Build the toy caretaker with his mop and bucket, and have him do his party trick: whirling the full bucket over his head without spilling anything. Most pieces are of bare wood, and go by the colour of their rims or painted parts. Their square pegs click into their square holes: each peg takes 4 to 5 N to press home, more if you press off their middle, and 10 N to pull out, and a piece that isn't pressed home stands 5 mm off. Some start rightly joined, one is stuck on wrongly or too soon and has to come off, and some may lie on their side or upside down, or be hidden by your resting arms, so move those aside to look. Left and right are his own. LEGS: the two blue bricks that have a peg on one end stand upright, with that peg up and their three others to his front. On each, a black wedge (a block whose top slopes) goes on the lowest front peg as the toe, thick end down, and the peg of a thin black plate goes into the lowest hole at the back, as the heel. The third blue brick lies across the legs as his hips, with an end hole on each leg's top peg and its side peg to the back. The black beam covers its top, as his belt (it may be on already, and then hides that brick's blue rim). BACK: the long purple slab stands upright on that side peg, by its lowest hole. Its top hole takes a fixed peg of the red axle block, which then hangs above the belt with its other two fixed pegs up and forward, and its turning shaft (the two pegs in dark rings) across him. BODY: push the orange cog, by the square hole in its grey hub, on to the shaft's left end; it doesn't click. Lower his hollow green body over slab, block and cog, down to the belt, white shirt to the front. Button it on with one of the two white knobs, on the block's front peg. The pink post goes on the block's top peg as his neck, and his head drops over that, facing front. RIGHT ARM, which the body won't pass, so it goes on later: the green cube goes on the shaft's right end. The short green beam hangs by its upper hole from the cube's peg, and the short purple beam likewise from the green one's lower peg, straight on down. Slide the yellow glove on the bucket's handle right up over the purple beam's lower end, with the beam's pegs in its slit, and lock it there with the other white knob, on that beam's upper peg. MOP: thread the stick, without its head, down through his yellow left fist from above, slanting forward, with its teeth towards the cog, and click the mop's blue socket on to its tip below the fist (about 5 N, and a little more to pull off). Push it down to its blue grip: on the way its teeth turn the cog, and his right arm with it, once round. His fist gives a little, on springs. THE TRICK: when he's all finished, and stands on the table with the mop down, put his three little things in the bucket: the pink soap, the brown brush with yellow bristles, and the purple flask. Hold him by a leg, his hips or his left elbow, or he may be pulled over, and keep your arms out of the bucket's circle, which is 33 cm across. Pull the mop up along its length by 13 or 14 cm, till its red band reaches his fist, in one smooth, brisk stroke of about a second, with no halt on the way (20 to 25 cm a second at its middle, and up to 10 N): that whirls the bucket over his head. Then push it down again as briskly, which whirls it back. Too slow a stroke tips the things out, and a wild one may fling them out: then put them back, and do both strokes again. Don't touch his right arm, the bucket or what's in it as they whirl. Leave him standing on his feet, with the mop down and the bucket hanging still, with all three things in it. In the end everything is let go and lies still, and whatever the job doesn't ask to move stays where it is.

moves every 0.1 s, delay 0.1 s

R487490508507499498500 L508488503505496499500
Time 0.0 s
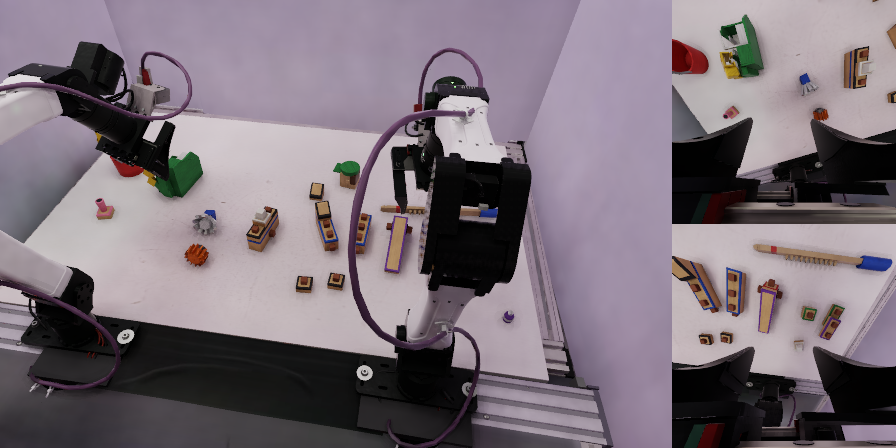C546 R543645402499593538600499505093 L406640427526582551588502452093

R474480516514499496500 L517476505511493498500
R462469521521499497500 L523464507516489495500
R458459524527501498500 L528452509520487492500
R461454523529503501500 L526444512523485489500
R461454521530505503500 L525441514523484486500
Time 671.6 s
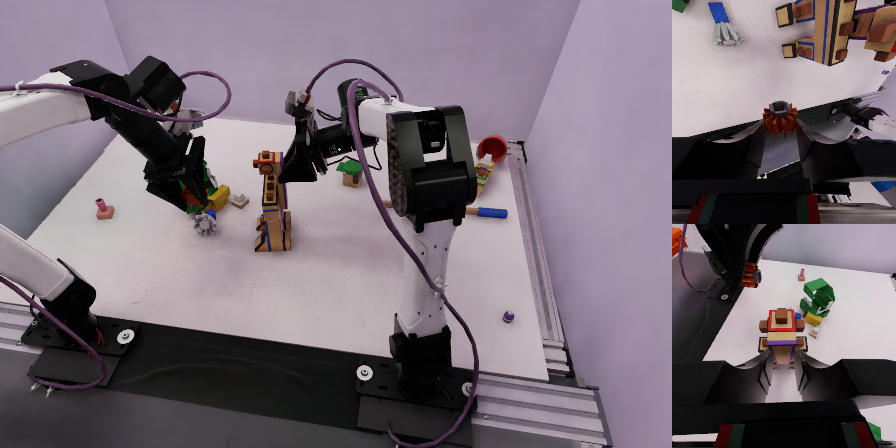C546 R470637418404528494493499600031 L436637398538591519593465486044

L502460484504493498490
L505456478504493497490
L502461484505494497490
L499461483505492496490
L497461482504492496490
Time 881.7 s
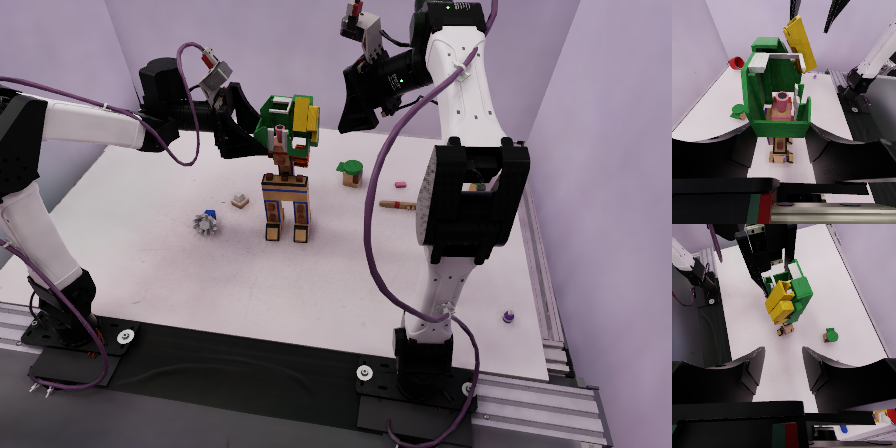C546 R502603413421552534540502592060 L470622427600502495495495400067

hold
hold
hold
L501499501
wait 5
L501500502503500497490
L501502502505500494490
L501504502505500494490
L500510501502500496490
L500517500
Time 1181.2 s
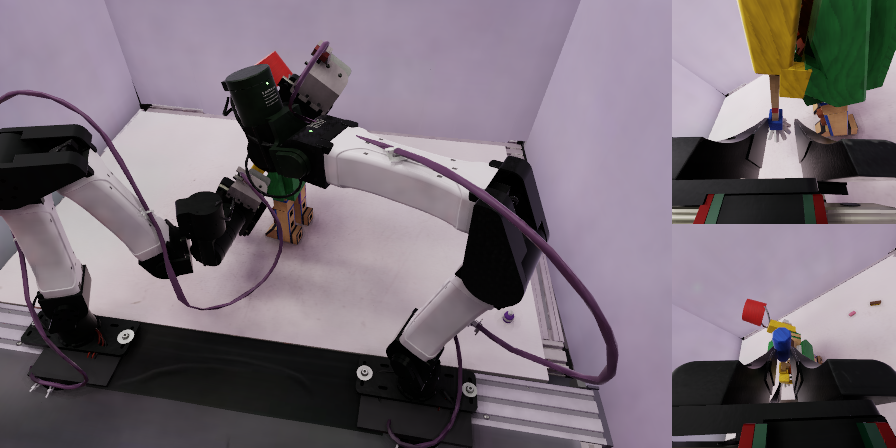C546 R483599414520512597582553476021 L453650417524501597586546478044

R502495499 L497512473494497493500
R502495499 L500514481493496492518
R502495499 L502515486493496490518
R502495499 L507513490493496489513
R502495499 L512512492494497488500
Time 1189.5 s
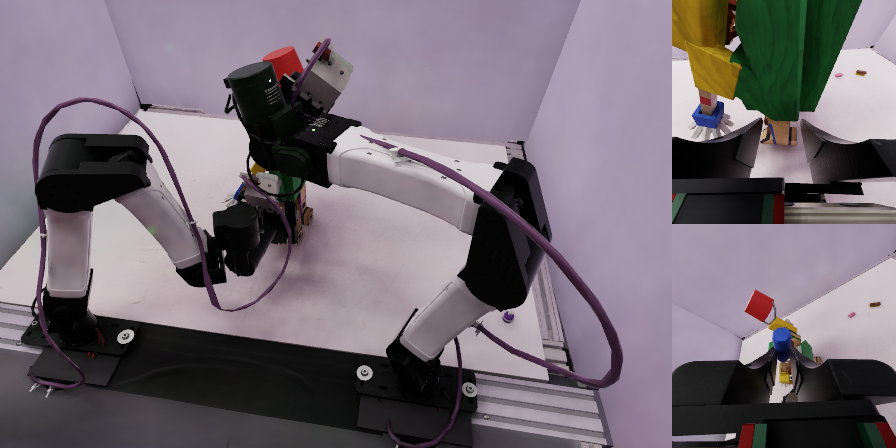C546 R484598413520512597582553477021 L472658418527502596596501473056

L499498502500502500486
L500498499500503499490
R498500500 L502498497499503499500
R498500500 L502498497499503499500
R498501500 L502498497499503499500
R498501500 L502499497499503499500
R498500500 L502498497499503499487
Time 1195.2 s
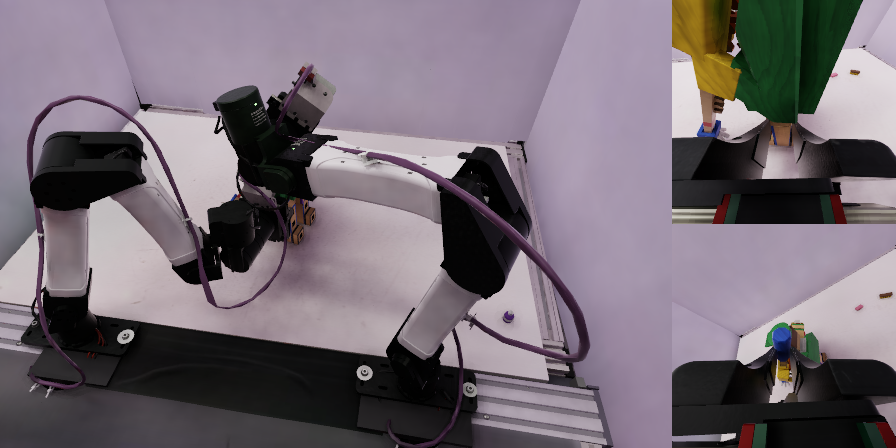C546 R477608417520512597582553477021 L472657419532502595595500469032

R494514500 L492518499498499509490
R494514500 L492518499498499509490
R495514500 L492518499498499509490
R495514499 L492518499498499509490
R496512499 L492518499498499509490
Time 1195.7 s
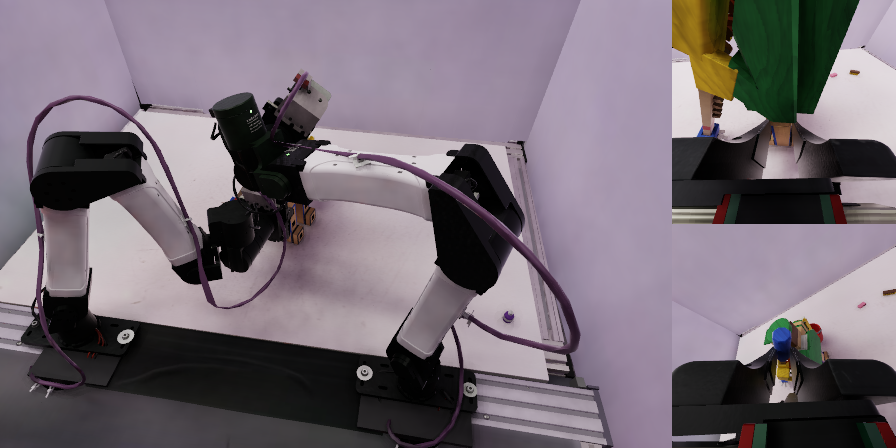C546 R476611417520512597582553477021 L472657419532502595595499468032

R497510499 L492518499498498509490
R498508498 L492518499498498509490
R498508498 L492518499498498509490
R498508498 L492518499498498509490
R498508498 L492518499498498509490
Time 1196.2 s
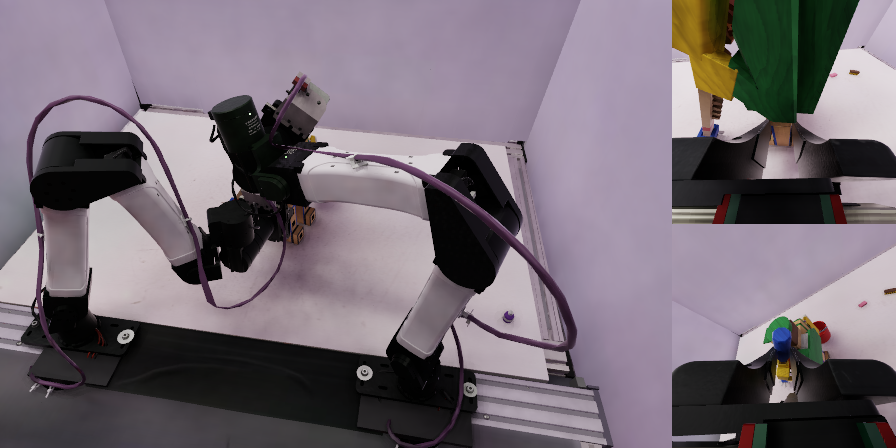C546 R475612417520512597582553477021 L472657419532502595595499468032

R498508498 L492518499498498509490
R498508498 L492518499498498509490
R498507498 L492517499498498509490
R499506499 L492518499498498509490
R499505499 L492518499498498509490
R500503499 L492518499498498509490
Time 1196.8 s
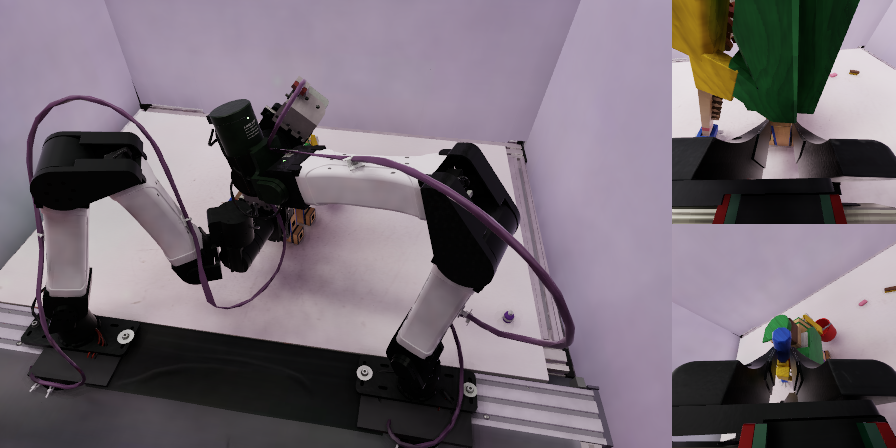C546 R475613417521511597581554476021 L472657419532502595595499468032

R500503499 L492518499498498509490
R500503499 L492518499498498509490
R500503499 L492518499498498509490
R500503499 L492518499498498509490
R500503499 L492518499498498509490
R500503499 L492518499498498509490
R500503499 L492518499498498509490
R500502499 L492518499498498509490
R500502499 L492518499498498509490
R500502499 L492518499498498509490
R500502499 L492518499498498509490
R500502499 L492518499498498509490
R500502499 L492518499498498509490
R499504499 L492518499498498509490
R498507500 L492518499498498509490
R498508500 L492518499498498509490
R498508501 L492518499498498509490
R499505501 L492518499498498509490
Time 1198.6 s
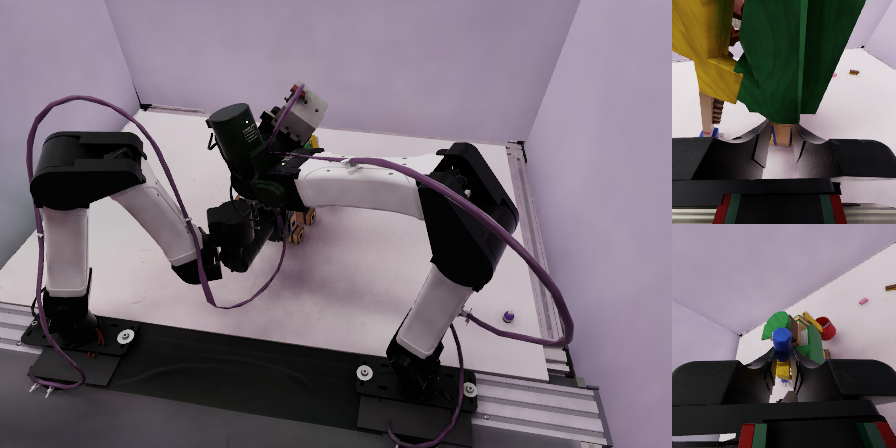C546 R474615417520512597581554477022 L472657419532502595595499468032

R500503501 L492518499498498509490
R500503501 L492518499498498509490
R500503501 L492518499498498509490
R500503501 L492518499498498509490
R500503501 L492518499498498509490
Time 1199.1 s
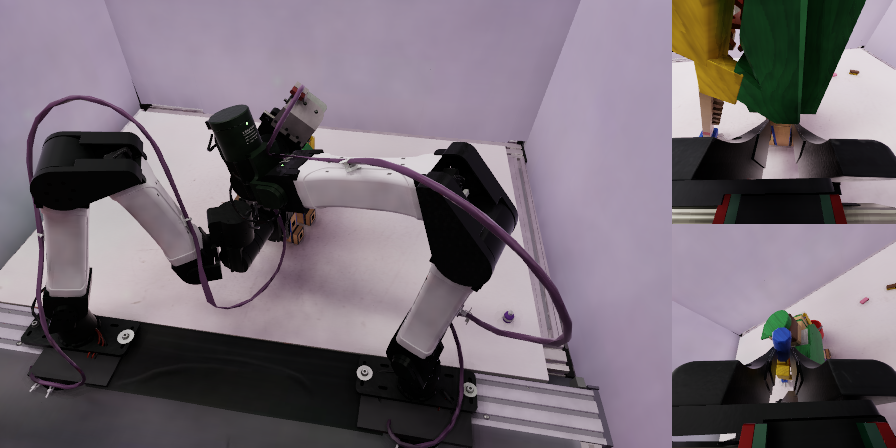C546 R474615417520511597581554477021 L472657419532502595595499468032

R500503501 L492518499498498509490
R501503501 L492518499498498509490
R501502500 L492518499498498509490
R501502500 L492518499498498509490
R501502500 L492518499498498509490
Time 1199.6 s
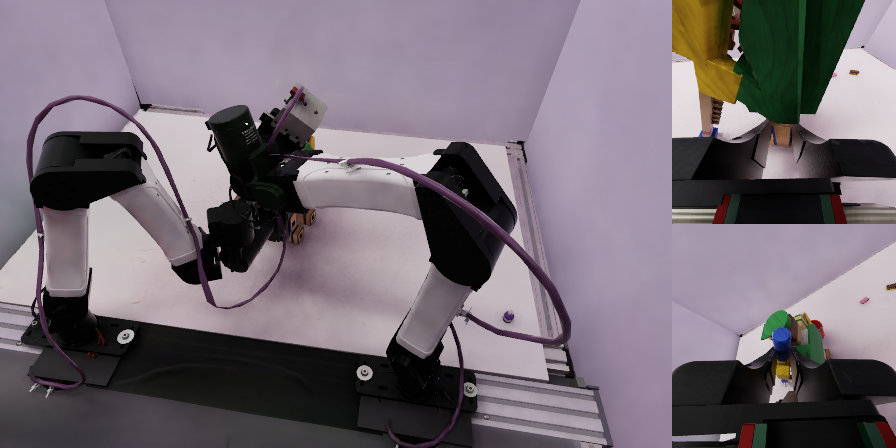C546 R474615417521511597581554477021 L472657419532502595595499468032

R501502500 L492518499498498509490
R501502500 L492518499498498509490
R501503500 L492518499498498509490
R501502500 L492518499498498509490
R501502500 L492518499498498509490
R501502500 L492518499498498509490
R501502500 L492518499498498509490
R501502500 L492518499498498509490
R501502500 L492518499498498509490
R501502500 L492518499498498509490
R501502500 L492518499498498509490
R501502500 L492518499498498509490
R501502500 L492518499498498509490
R501502500 L492518499498498509490
R501499500 L492518499498498509490
R502497499500500500490 L492518499498498509490
R502497499500500500522 L492518499498498509490
R502497499500500500522 L492518499498498509490
R502497499500500500519 L492518499498498509490
R503496500 L492518499498498509490
R504495500 L492518499498498509490
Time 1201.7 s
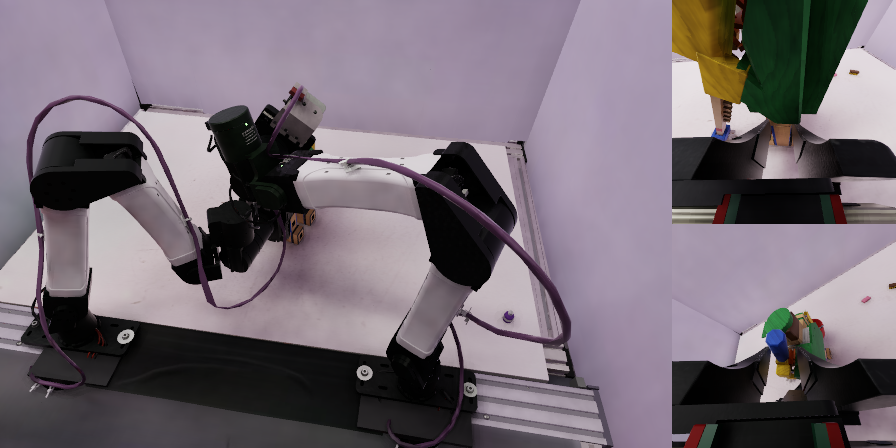C546 R474615417519512597581554477042 L472657419532502595595499468032

R504495500 L492518499498498509490
R504495500 L492518499498498509490
R503494497 L492518499498498509490
R503494494 L492518499498498509490
R502493487 L492518499498498509490
R501492481 L492518499498498509490
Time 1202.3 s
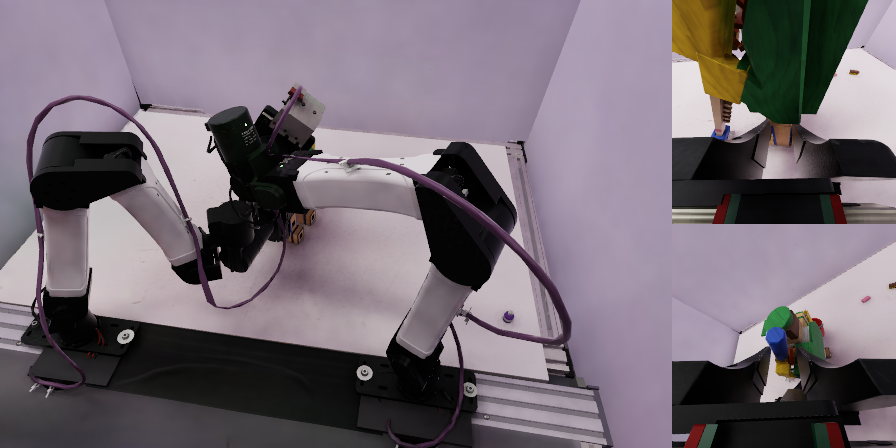C546 R473616416518513598582552478042 L472657419532502595595499468032

R504485472501501502500 L492518499498498509490
R510477466501500502500 L492518499498498509490
R526474468497500503500 L492518499498498509490
R542473475494502503500 L492518499498498509490
R547475484494505503500 L492518499498498509490
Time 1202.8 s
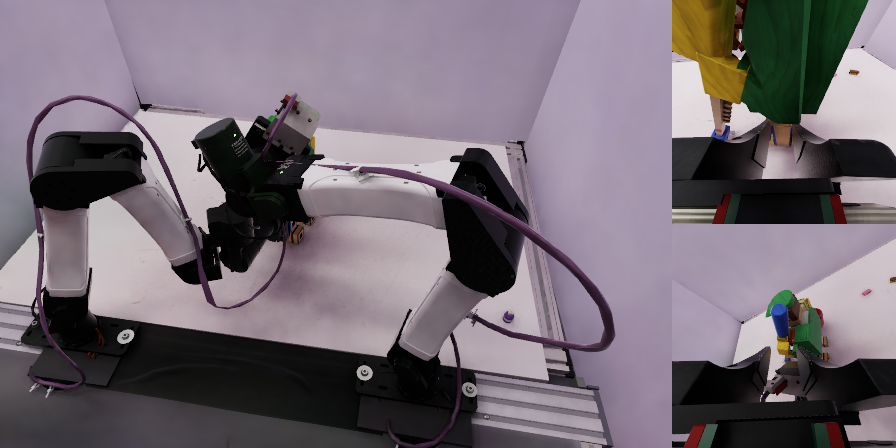C546 R473614405512517598584551481042 L472657419532502595595499468032

R549483496491506504500 L492518499498498509490
R550493505489507503500 L492518499498498509490
R545499509489507503500 L492518499498498509490
R542501513489507503500 L492518499498498509490
R538500515490507505500 L492518499498498509490
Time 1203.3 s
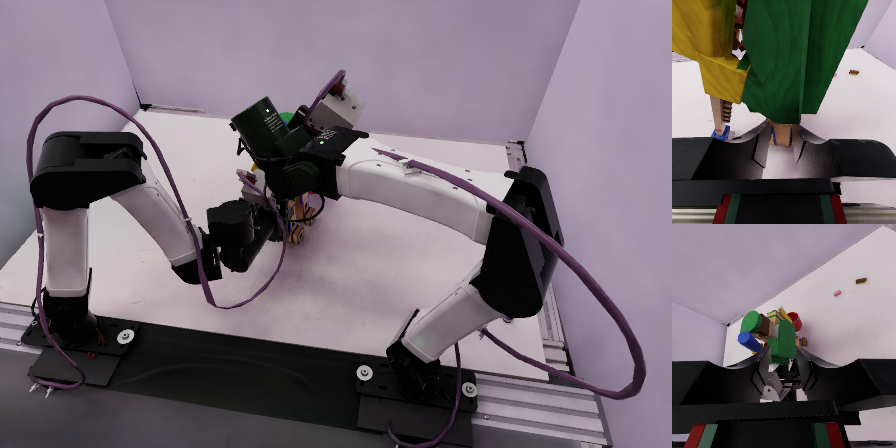C546 R489614406519529594582548468042 L472657419532502595595499468032

R533497515492507505500 L492518499498498509490
R532499518492508505500 L492517499498498509490
R530501521491508505500 L492517499498498509490
R526502521492507505500 L492518499498498509490
R527504524492508504500 L492518499498498509490
